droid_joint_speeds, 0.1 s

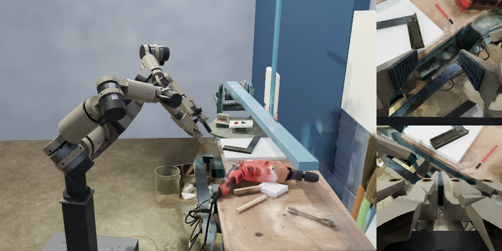R joints 85 82 135 77 -40 31 0, 638 -88 103, 46 44 -77, 69 -73 0, 0. L joints -116 105 37 -92 -133 30 -56, 651 17 98, 60 -35 -72, -51 -86 0, 58. Base. Camera 802 -1757 782, -12 93 -34, 99 13 0

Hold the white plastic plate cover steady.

[0.00, 0.00, 0.00, 0.00, 0.00, 0.00, 0.00, 1.00, 0.00, 0.00, 0.00, 0.00, 0.00, 0.00, 0.00, 0.25, 0.049, 0.005, 0.00]
